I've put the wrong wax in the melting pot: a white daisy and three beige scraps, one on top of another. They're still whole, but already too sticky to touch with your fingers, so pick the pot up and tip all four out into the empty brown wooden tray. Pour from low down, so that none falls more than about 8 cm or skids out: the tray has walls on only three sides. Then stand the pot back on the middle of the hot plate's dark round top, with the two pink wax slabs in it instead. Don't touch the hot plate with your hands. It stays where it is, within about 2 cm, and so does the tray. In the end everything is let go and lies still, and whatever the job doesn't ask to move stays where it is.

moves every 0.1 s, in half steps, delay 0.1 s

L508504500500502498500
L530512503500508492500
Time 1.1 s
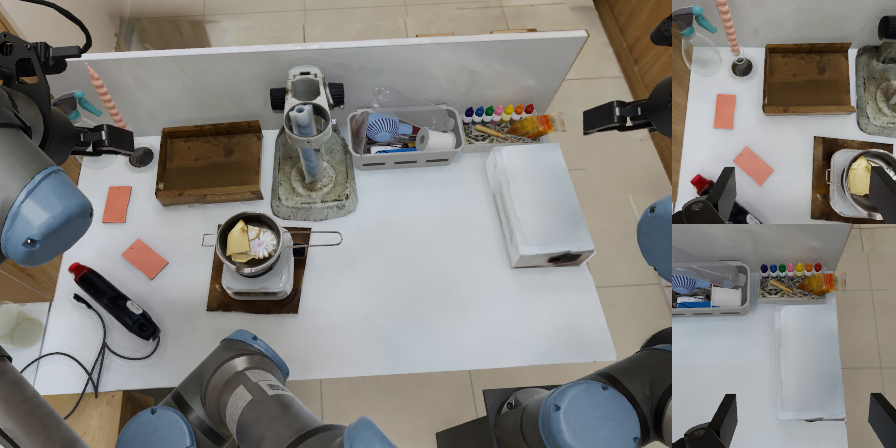C564 R598641359496589545600501506087 L418642348500589546600497507088

L567524506500516482500
L603534506501522471500
L635542502503528462500
L661542496505532454500
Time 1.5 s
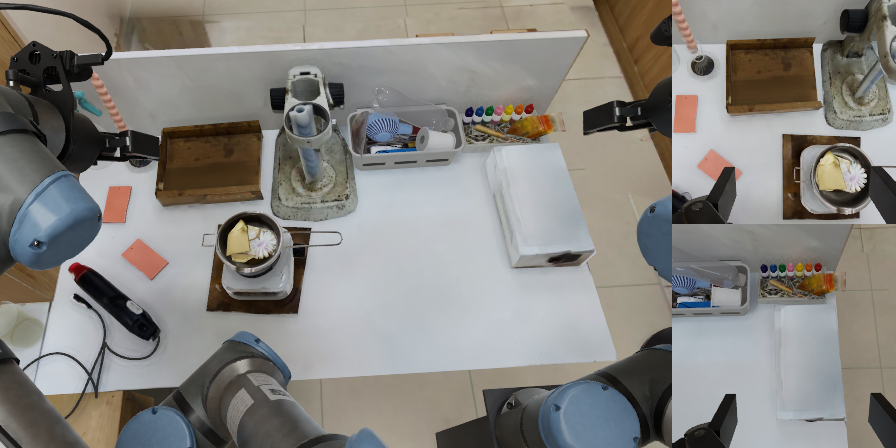C564 R598641359496589545600501506087 L431646349515588545599484497088

L684536487505536446500
L699526478506536440500
L703512467506534433500
L701498460507528430500
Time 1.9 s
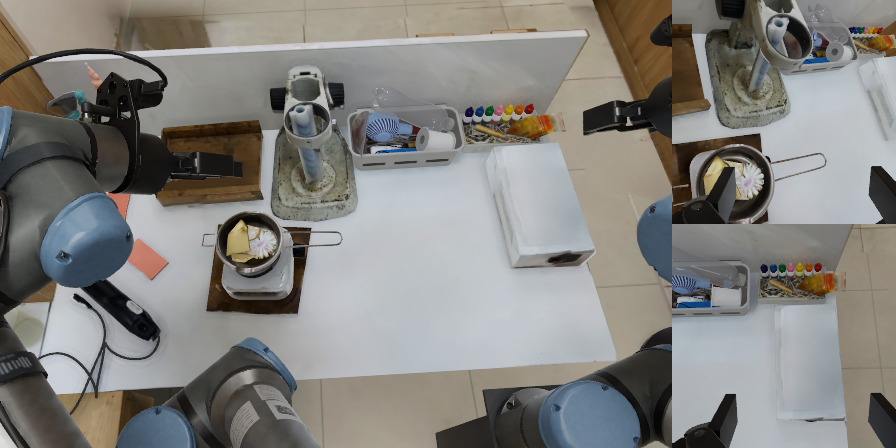C564 R598641359496589545600501506087 L469653345558571539581448473088

L690482455505522427500
L674472453504514425500
L651466454501506426500
L625464460498498430500
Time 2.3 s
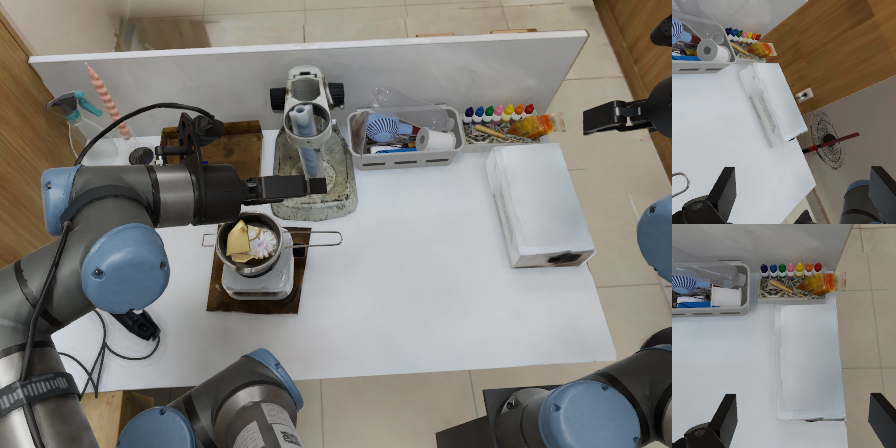C564 R598641359496589545600501506087 L501648337588535533546418465088

L598468468495492435500
L575478477492486438500
L553492484486480445500
L535508492485476453500
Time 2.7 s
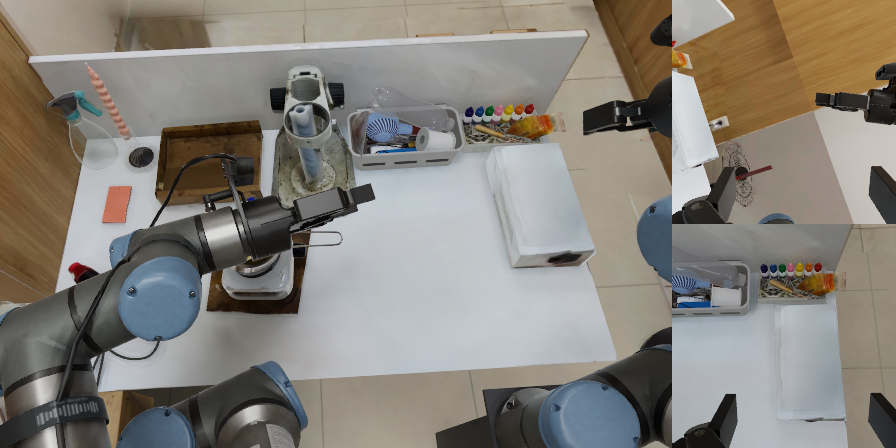C564 R598641359496589545600501506087 L515644332593505538517406470088

L519520496482474463500
L509534498480472471500
L500540498480474479500
L496544499481478485500
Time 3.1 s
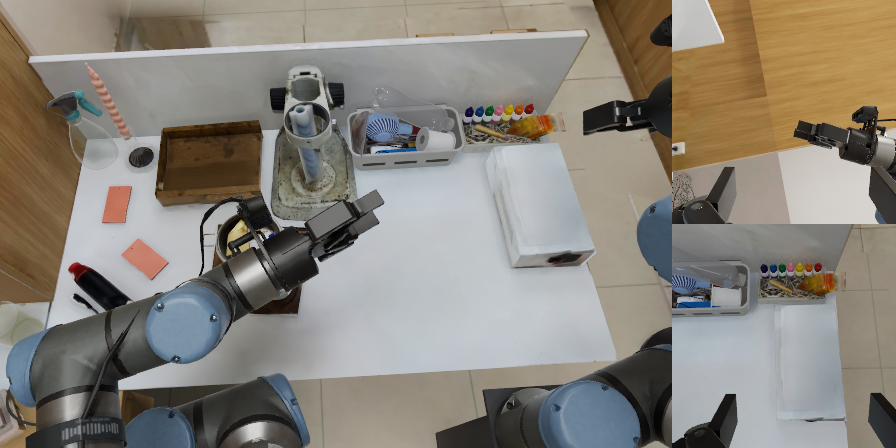C564 R598641359496589545600501506087 L519648332584489553498402483088

L496542499486482490500
L496534499487486493500
L497522497493490496500
L498510500
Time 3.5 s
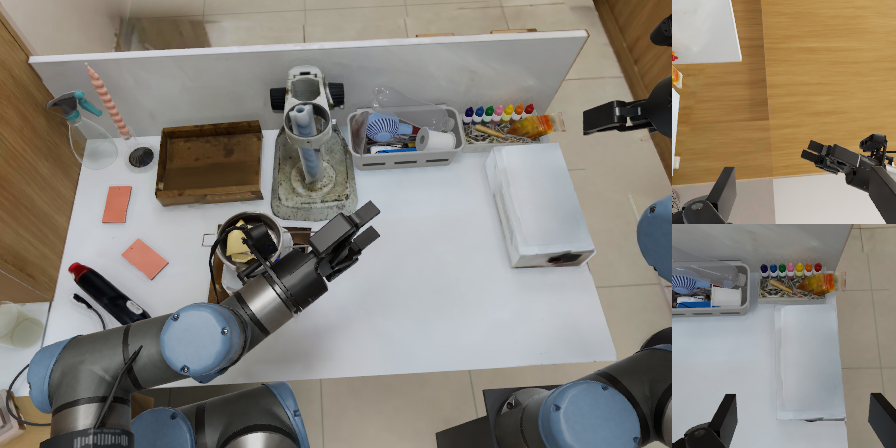C564 R598641359496589545600501506087 L518655331577489563493401492088

hold
hold
hold
hold
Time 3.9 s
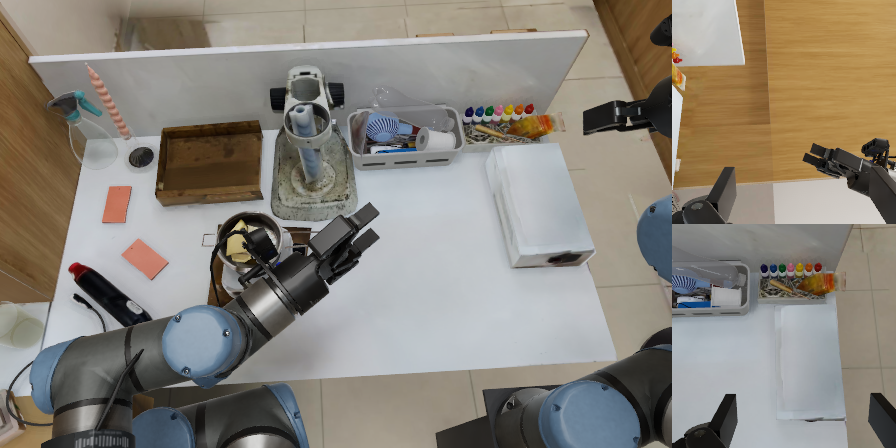C564 R598641359496589545600501506087 L518656331576490564493401492088

L498500501
L496500507497496497500
L492502515491492494500
L491504520484486490500
L485508527480482489500
L482518531476480488500
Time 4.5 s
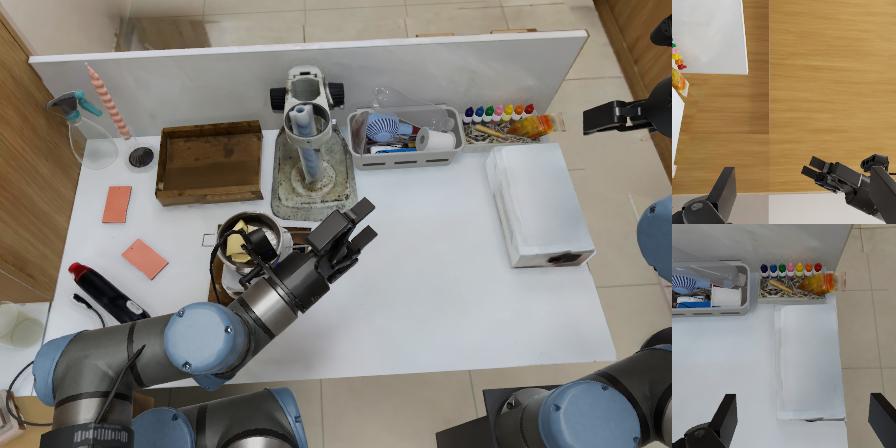C564 R598641359496589545600501506087 L516657334572491569489401498088

L477530536472476489500
L474542533467472490500
L470552530466470494500
L468564523465468500500
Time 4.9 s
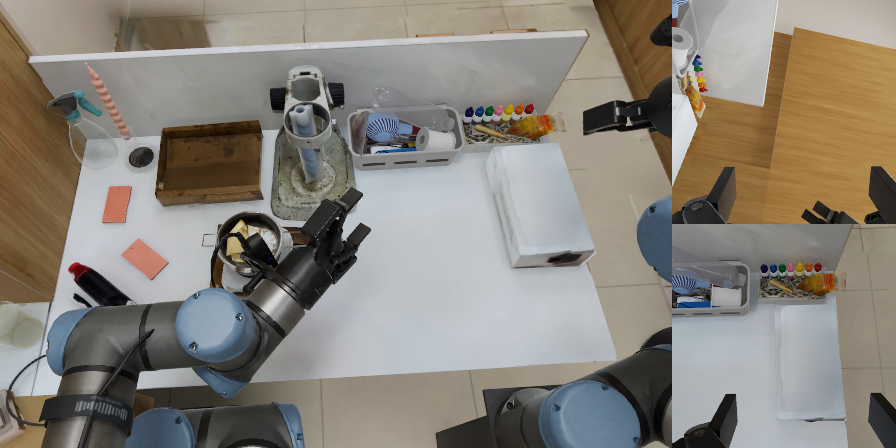C564 R598641359496589545600501506087 L512663340560500580482403514088

L463574518464468504500
L461582507463468510500
L455584499464468512500
L453582489467468519500
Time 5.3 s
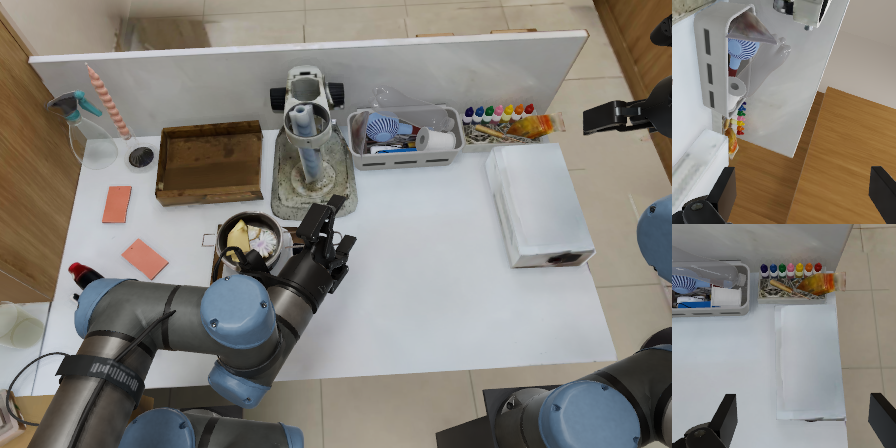C564 R598641359496589545600501506087 L505677343542521588481407531088

L449576482470470522500
L448568475474474524500
L449558473477476525500
L453546474482478524500
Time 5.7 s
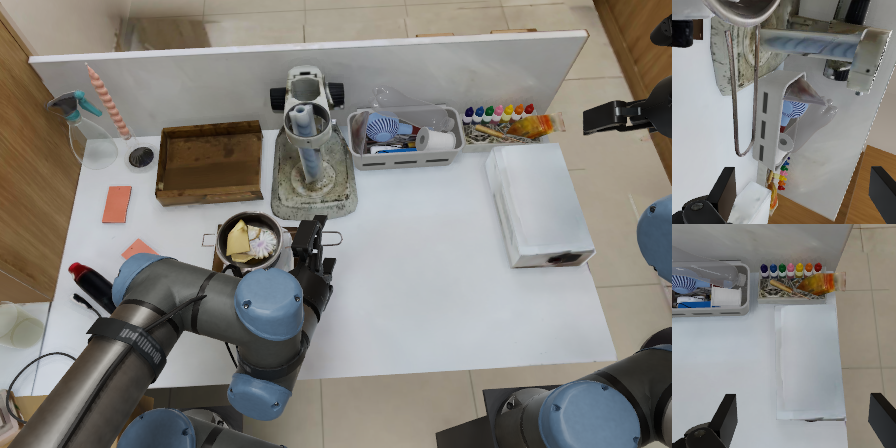C564 R598641359496589545600501506087 L496690339521542588486412545088

L457536475486482523500
L464524479489486520500
L473516483492490517500
L484508490495494511500
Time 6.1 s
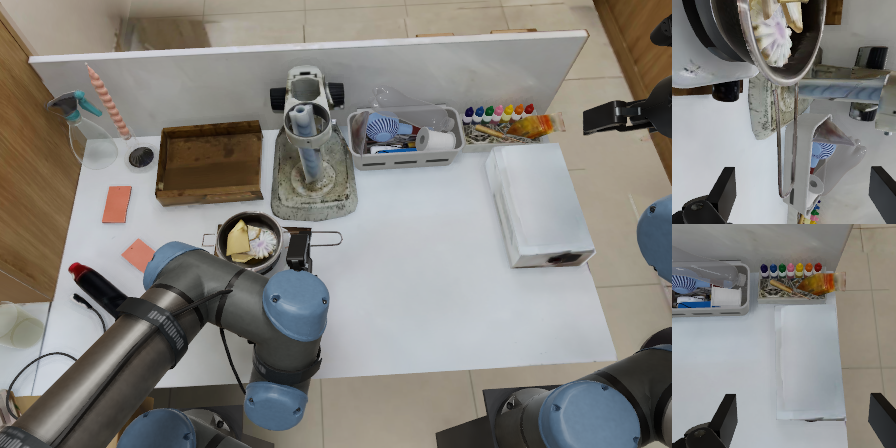C564 R598641359496589545600501506087 L488697335505551586493415552088

L493502496
hold
hold
hold
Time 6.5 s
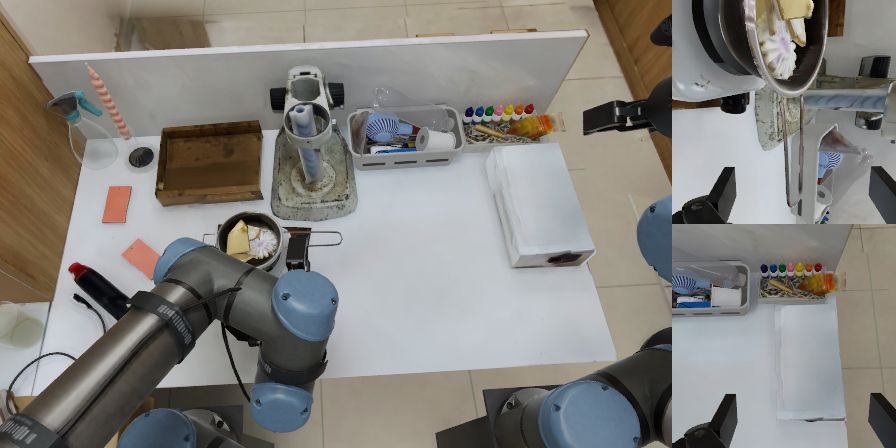C564 R598641359496589545600501506087 L487698334502553585495415553088

hold
L501504504511500498460
L502510509519498498460
L501518513531498499460
L503520515533498500472
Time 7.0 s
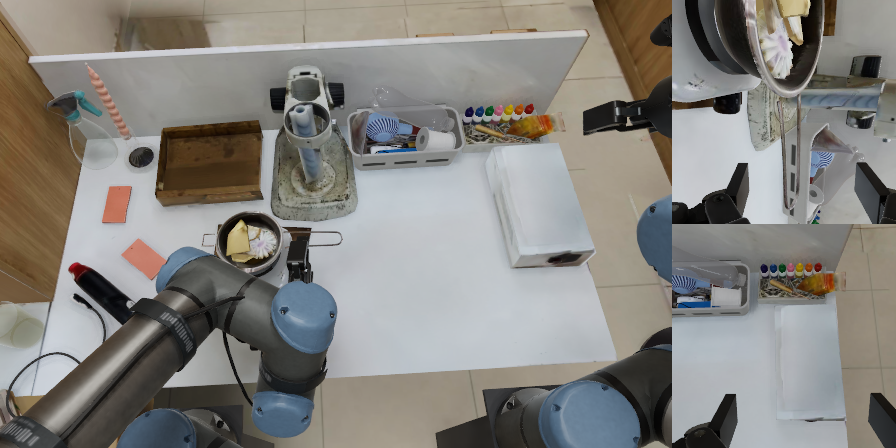C564 R598641359496589545600501506087 L487699335501544590494410544057

L501522515537498501487
L503522515537498501500
L503522515537498501500
L503522513535498500500
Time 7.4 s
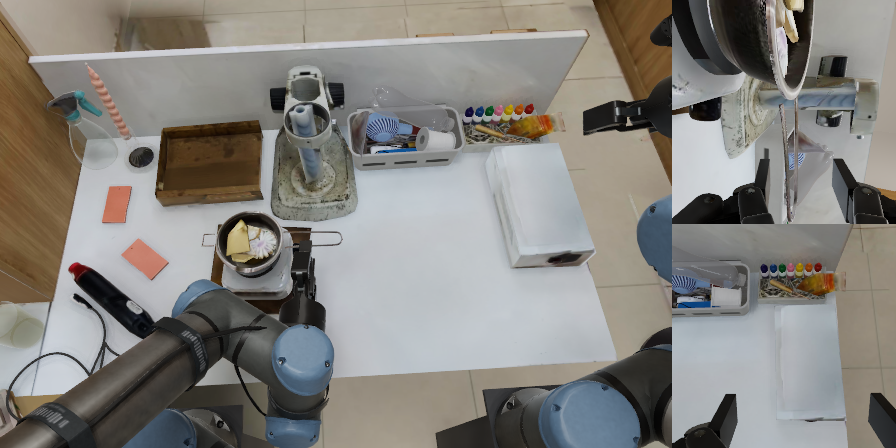C564 R598641359496589545600501506087 L488703338500522598494403522044

L502514509524498502500
L500510510516498502500
L499504514512500501500
L498506518513500499500
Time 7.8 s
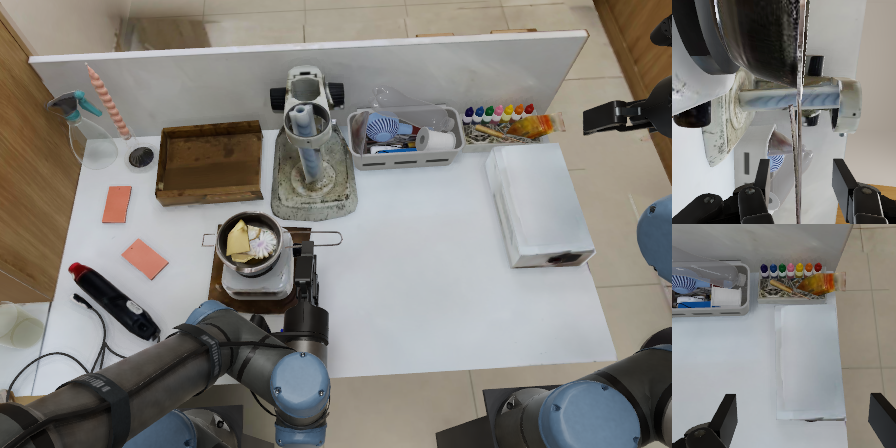C564 R598641359496589545600501506087 L488704340499510600494401510044

L500506516512500501500
L501506515510498500500
L500504510508498500500
L498502510
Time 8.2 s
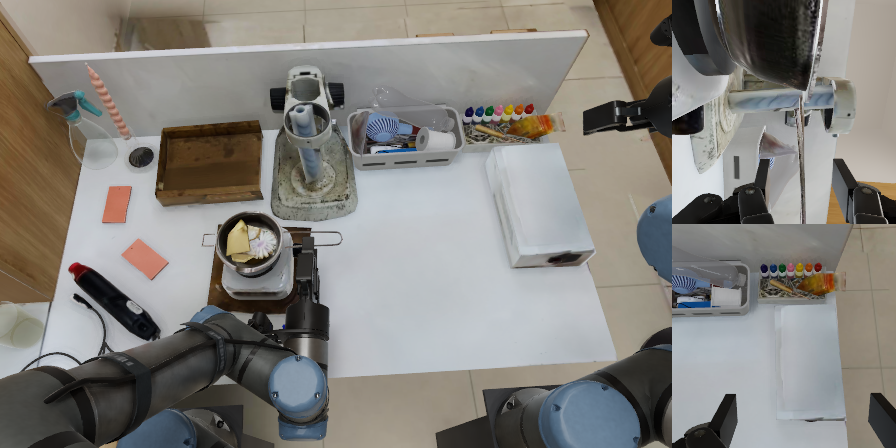C564 R598641359496589545600501506087 L488705343499502600494400502044

L498502510504500501500
L500502510
L500500510504500501500
L500500508
